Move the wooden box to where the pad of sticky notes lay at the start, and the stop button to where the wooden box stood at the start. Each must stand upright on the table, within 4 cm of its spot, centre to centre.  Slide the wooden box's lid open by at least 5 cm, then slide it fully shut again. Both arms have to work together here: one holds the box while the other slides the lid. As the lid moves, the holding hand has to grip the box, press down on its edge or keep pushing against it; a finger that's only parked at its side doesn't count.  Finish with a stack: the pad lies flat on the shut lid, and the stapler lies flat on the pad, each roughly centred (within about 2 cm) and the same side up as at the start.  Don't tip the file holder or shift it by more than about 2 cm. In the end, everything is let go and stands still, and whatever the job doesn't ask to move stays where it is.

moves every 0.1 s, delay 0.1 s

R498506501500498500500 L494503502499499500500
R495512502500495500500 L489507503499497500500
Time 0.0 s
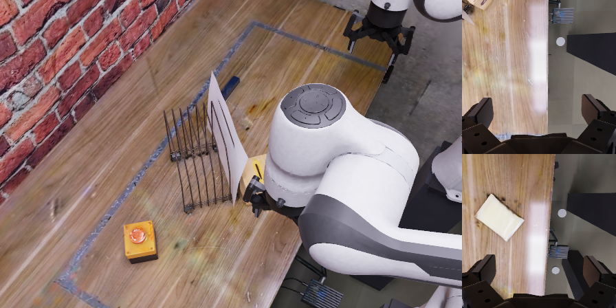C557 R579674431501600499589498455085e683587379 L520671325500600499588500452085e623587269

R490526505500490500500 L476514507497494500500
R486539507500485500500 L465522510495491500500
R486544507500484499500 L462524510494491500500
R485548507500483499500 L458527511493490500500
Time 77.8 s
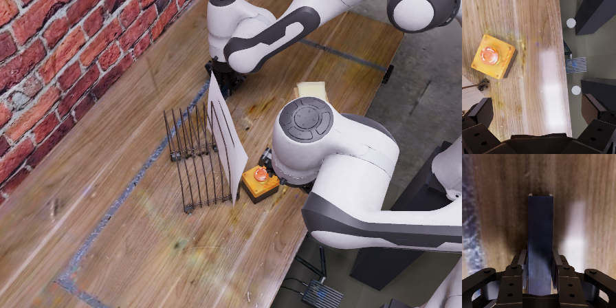C557 R493742466500600500586500449021e590621427 L528688355508597523583506445085e614583278

R501499499500499500478
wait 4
R502491499
R502483499
R504462498
R507441497
R527433489499494499490
R547433481499490498490
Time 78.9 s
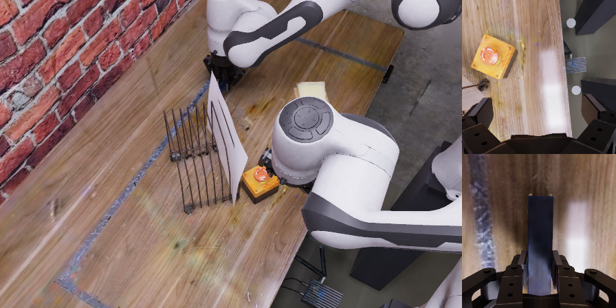C557 R492732467498600502587503451021e593616426 L528688355508597523583506445085e614583278

R560449476498488497490
R565464474498488497490
R565474474498488497490
R551483479499491499490
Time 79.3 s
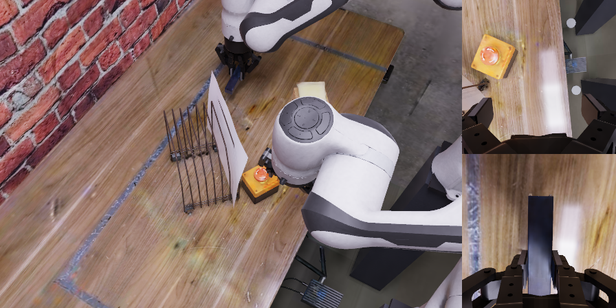C557 R506720462500600501592500462021e603603421 L528688355508597523583506445085e614583278

R547484480499491500490
R546483480500490500490
R548481480500489500490
R540481483500491501490
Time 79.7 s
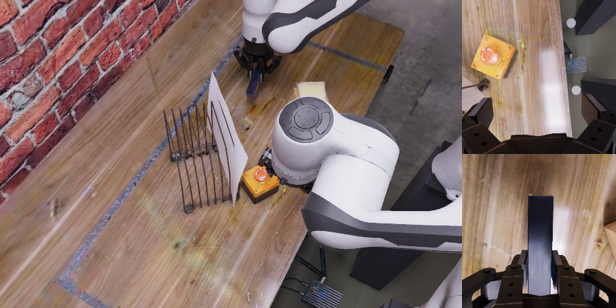C557 R518717457501600500596499471021e612594417 L528688355508597523583506445085e614583278

R542480483500491501490
R544480482500490501490
R547479481500489501490
R540482484500492501490
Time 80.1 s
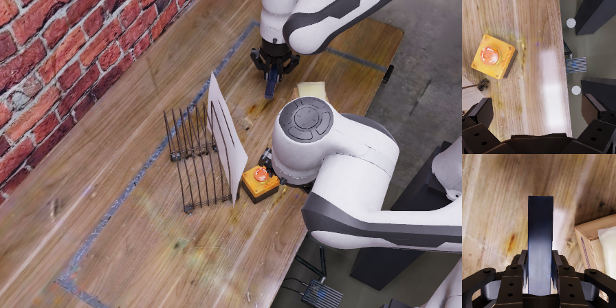C557 R529714453501600500598499481021e621588412 L528688355508597523583506445085e614583278

R541481484500491501490
R542480483500490501490
R544480482501489501490
R538482484501491501490
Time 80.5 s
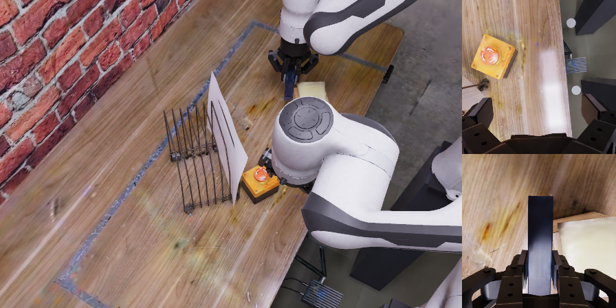C557 R541710448501600499600499490021e630584407 L528688355508597523583506445085e614583278

R535489485501492501490
R531495487501493501490
R527500489501494501490
R523501491500495501490
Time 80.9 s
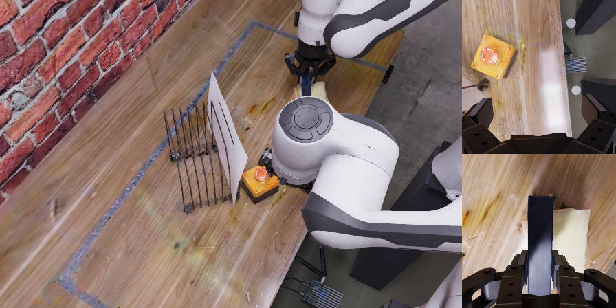C557 R550709444501600500600499498021e637581401 L528688355508597523583506445085e614583278

R515503494500497501490
R509504497
R504504499
R502505500
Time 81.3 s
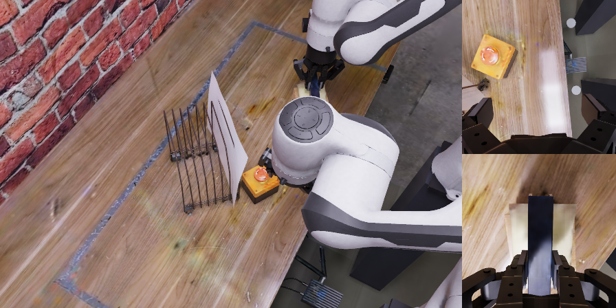C557 R554711443501600500600499500021e640581400 L528688355508597523583506445085e614583278

R500505501
R499506501
R498507501
R497506502
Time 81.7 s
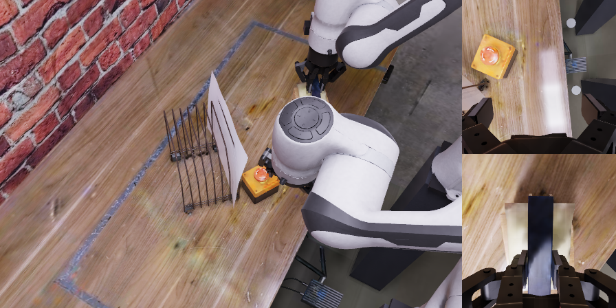C557 R554713443500600500600500500021e639581400 L528688355508597523583506445085e614583278

R497504502
R497502502
R497501502
R497501502
